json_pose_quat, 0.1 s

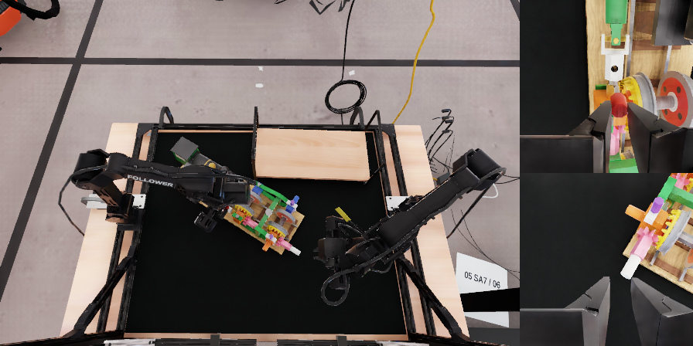R -144 -140 167, 4 64 -76, 100 -1 5, 14. L 5 121 127, 13 -13 -98, 83 -52 18, 10. Camera -297 6 1043, 41 1 -91, 1 -100 -1
{"right": {"position": [-0.144, -0.140, 0.167], "rotation": [0.224, -0.660, -0.669, -0.260], "gripper": 0.014}, "left": {"position": [0.005, 0.121, 0.127], "rotation": [0.087, 0.873, 0.480, 0.026], "gripper": 0.010}}

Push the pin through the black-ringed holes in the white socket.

{"left": {"position": [0.009, 0.123, 0.125], "rotation": [0.080, 0.873, 0.479, 0.030], "gripper": 0.000}}
